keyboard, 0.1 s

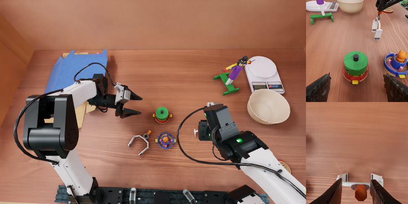R 184 630 206, 0 85 52, 100 1 -2, 34. L -86 626 295, 95 32 -5, -5 0 -100, 62. Camera 752, -4 90 44, 100 4 0

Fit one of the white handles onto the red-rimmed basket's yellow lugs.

R> r1 L> x1
